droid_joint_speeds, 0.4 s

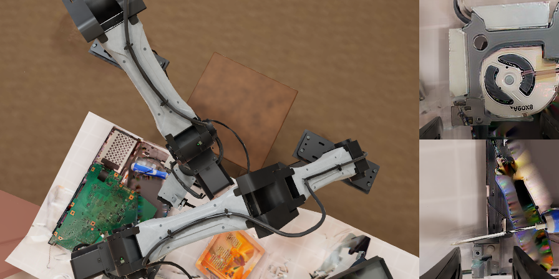R joints 62 109 72 -47 14 60, 210 -8 33, 27 -1 -96, 1 -100 2, 42. L joints -41 146 131 -61 -14 -41, 436 -22 29, 34 3 -94, 2 -100 -3, 76. Camera 224 59 791, -15 -8 -99, -46 89 0

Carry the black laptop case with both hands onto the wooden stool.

[-0.03, 0.03, 0.02, 0.02, 0.00, -0.03, 0.59, 0.01, -0.01, -0.06, 0.06, 0.01, 0.01, 0.23]
